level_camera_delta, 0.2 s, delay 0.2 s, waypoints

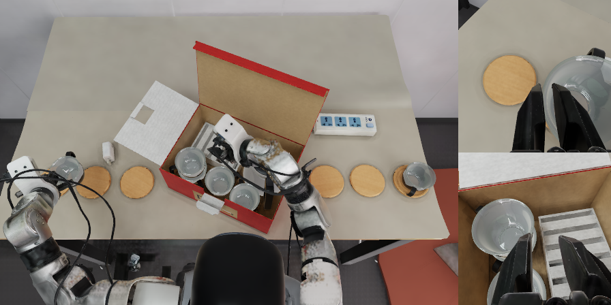R -42 719 360, -69 59 41, 54 5 84, 22. L -434 747 302, -26 66 71, 89 -11 43, 9. Camera 876, -1 90 43, 100 1 0

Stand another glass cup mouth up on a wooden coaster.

R453517511496506487501 L451528499493467506491
